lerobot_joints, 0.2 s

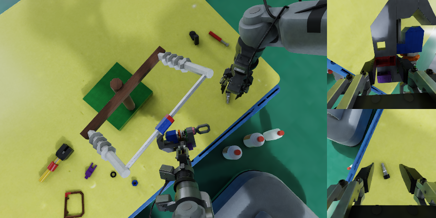R joints 52 59 -126 76 54 15 -60, 466 -228 116, -22 23 -95, 91 41 -11, 50. L joints -44 -61 117 -119 142 -24 21, 450 10 106, 50 -50 -71, 67 -30 68, 34. Camera 463 91 957, 14 -13 -98, -67 -74 0
{"right_j1.pos": 51.8, "right_j2.pos": 59.2, "right_j3.pos": -125.5, "right_j4.pos": 75.8, "right_j5.pos": 53.8, "right_j6.pos": 15.0, "right_j7.pos": -59.6, "right_grip.pos": 49, "left_j1.pos": -43.6, "left_j2.pos": -60.6, "left_j3.pos": 116.9, "left_j4.pos": -118.8, "left_j5.pos": 142.1, "left_j6.pos": -24.4, "left_j7.pos": 20.7, "left_grip.pos": 34}

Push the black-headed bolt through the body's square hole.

{"right_j1.pos": 51.7, "right_j2.pos": 59.2, "right_j3.pos": -126.0, "right_j4.pos": 76.9, "right_j5.pos": 45.4, "right_j6.pos": 18.3, "right_j7.pos": -55.2, "right_grip.pos": 50, "left_j1.pos": -43.6, "left_j2.pos": -60.6, "left_j3.pos": 116.9, "left_j4.pos": -118.8, "left_j5.pos": 142.1, "left_j6.pos": -24.4, "left_j7.pos": 20.7, "left_grip.pos": 0}
